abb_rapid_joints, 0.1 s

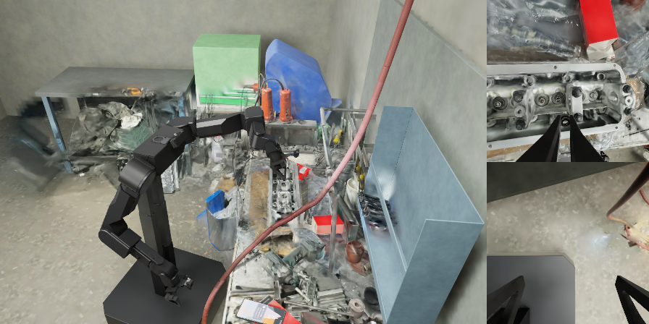R joints 25 8 -3 -87 -8 4 36, 314 -269 -327, 44 0 -90, 0 -100 0, 99. L joints 99 -25 -85 91 111 82 -54, 667 119 224, 44 -6 -90, 25 -95 18, 9. Torso joints 28. Base. Camera 982 -1188 1214, -30 77 -56, 93 36 0
T_ROB_R: MoveAbsJ [25.3,8.4,-3.2,-86.8,-8.2,3.7,35.9], vmax, fine, tool0;
T_ROB_R: g_MoveTo 99.3;
T_ROB_L: MoveAbsJ [98.8,-25.0,-84.8,91.0,111.2,81.7,-54.1], vmax, fine, tool0;
T_ROB_L: g_MoveTo 9.5;
Set_torso [27.5];
Set_base [0.0,0.0,0.0];

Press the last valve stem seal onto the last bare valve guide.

T_ROB_L: MoveAbsJ [98.3,-22.1,-84.3,89.1,111.2,82.3,-53.7], vmax, fine, tool0;
T_ROB_L: g_MoveTo 4.5;
Set_base [0.0,0.0,-0.1];
